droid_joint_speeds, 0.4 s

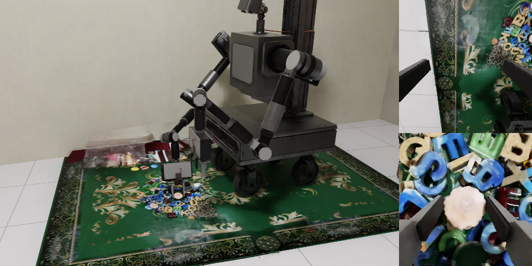R joints 139 -104 -146 -31 50 59 -56, 464 88 35, 6 36 -93, 100 -2 6, 46. L joints -111 -87 104 -112 -11 132 -17, 465 407 317, 0 -2 -100, -4 -100 2, 82. Camera 904 1614 945, -32 -88 -34, -94 34 0

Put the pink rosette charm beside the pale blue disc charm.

[0.00, 0.06, 0.00, -0.20, -0.04, 0.12, 0.11, 0.61, 0.00, 0.00, 0.00, 0.00, 0.00, 0.00, 0.00, 0.00]
